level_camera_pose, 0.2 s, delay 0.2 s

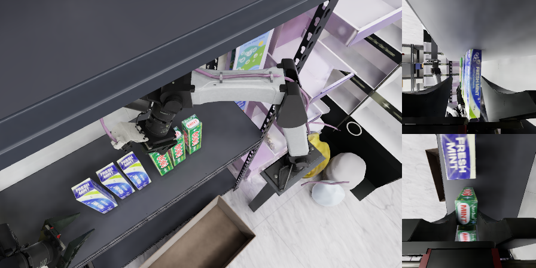R -122 630 291, -39 87 -29, -58 1 82, 38. L -331 714 90, 44 74 50, -76 1 65, 63. Camera 795, 0 88 47, 100 0 0
R470658323461587471442501582038 L417679272544574550424501565063

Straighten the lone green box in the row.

R468650321452583472442494582000
